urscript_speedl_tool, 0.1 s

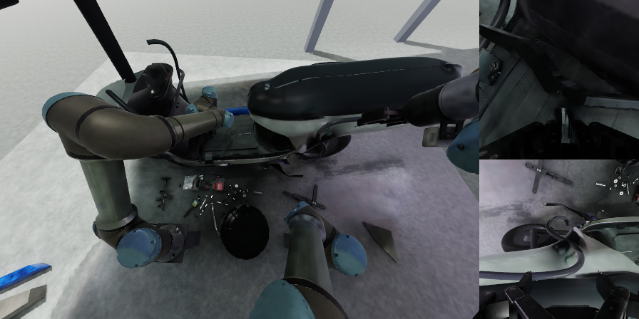R 417 330 298, 2 88 48, -100 2 2, 88. L -209 744 576, -17 98 -10, -51 0 86, 9. Camera 1120, -1 89 46, 100 1 0

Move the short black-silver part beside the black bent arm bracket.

speedl(in_tool([0.000, 0.000, 0.000, 0.00, 0.00, 0.00]), a=5) # right
rq_move(0) # right
speedl(in_tool([-0.002, 0.001, -0.012, 0.00, 0.00, 0.00]), a=5) # left
rq_move(255) # left
